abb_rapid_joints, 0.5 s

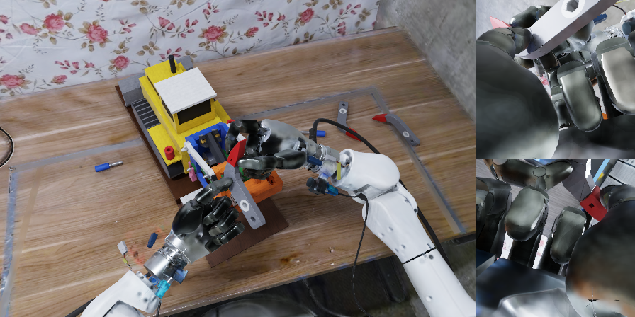R joints -61 -15 -4 -107 32 3 55, 405 -10 376, -35 71 61, -89 -45 2, 13, tips 54 -142 239, 54 -166 239, 48 -134 149, 70 -130 139, 78 -143 115. L joints 73 44 16 -125 -89 18 -16, 390 3 341, 11 -65 76, 40 -67 -63, 10, tips -21 146 234, -23 164 234, -7 147 143, 14 148 139, 24 161 123. Camera 64 92 893, 54 -16 -83, -29 -96 0
T_ROB_R: MoveAbsJ [-61.0,-14.8,-3.8,-107.1,31.7,3.3,54.9], vmax, fine, tool0;
T_ROB_R: g_MoveTo 13.4;
T_ROB_R: Set_thumb [53.5,-142.2,238.9];
T_ROB_R: Set_index [53.9,-166.3,239.0];
T_ROB_R: Set_middle [48.3,-134.0,149.2];
T_ROB_R: Set_ring [70.3,-130.1,139.1];
T_ROB_R: Set_little [78.3,-142.9,115.4];
T_ROB_L: MoveAbsJ [73.4,44.0,16.5,-124.7,-88.5,17.6,-16.3], vmax, fine, tool0;
T_ROB_L: g_MoveTo 10.4;
T_ROB_L: Set_thumb [-21.3,146.2,233.9];
T_ROB_L: Set_index [-22.7,164.4,233.9];
T_ROB_L: Set_middle [-6.8,147.5,142.7];
T_ROB_L: Set_ring [13.8,148.2,139.1];
T_ROB_L: Set_little [24.2,161.2,122.7];

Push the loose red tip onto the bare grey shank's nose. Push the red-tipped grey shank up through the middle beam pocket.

T_ROB_R: MoveAbsJ [-61.0,-14.3,-4.1,-105.9,31.2,4.6,55.1], vmax, fine, tool0;
T_ROB_R: g_MoveTo 22.0;
T_ROB_R: Set_thumb [53.5,-142.1,238.9];
T_ROB_R: Set_index [54.0,-166.2,239.0];
T_ROB_R: Set_ring [70.2,-130.1,139.0];
T_ROB_L: MoveAbsJ [73.5,44.0,16.5,-124.5,-88.5,17.5,-16.3], vmax, fine, tool0;
T_ROB_L: g_MoveTo 0.0;
T_ROB_L: Set_thumb [-21.4,146.1,234.0];
T_ROB_L: Set_index [-22.7,164.6,234.0];
T_ROB_L: Set_middle [-6.8,147.5,142.6];
